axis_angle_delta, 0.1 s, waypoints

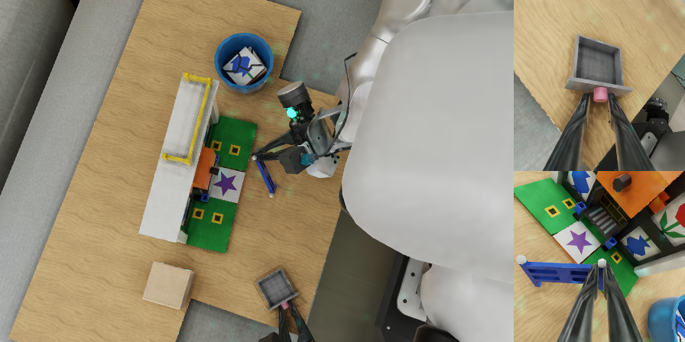R 258 -46 96, 72 45 -52, 68 -59 43, 5. L 141 161 29, 46 -72 -52, -59 -69 42, 18. Camera 202 130 955, 6 -17 -98, -94 -34 0

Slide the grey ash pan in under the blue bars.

right position: 2.2 0.8 -0.4; rotation: 0.71 -0.20 -0.68 26.1; gripper: 0.0
left position: 0.0 0.1 0.1; rotation: -0.41 -0.11 0.90 0.3; gripper: 1.7
